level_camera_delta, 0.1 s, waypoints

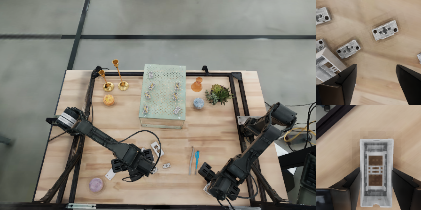R 249 987 37, -19 96 -21, -76 -1 65, 35. L -124 961 135, -2 100 2, -96 -2 -29, 48. Camera 1022, -1 91 42, 100 1 0

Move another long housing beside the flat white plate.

R500500500500500500465 L534500522500464500501
